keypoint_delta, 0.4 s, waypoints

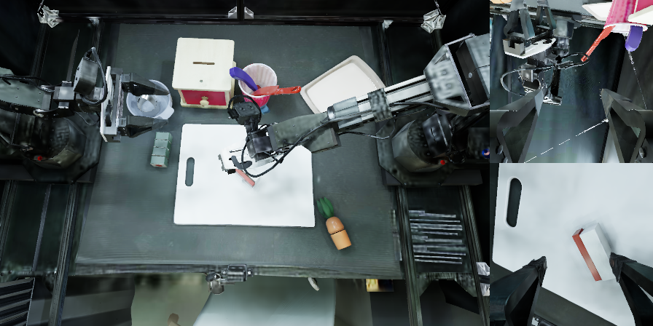R -3 692 184, -34 94 4, 90 31 31, 61. L -162 550 266, 99 16 5, -6 11 99, 61. Camera 775, 1 97 26, 100 -1 0

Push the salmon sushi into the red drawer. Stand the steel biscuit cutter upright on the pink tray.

R499499499502502497501501501 L489493509492514512499521512
